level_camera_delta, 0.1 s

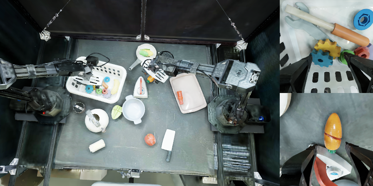R 64 923 338, -8 100 6, 76 10 -64, 51. L -256 922 292, 0 100 0, 97 0 -24, 60. Camera 962, 0 97 26, 100 0 0

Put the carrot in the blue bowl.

R508510502499502497499 L498502499499500501501
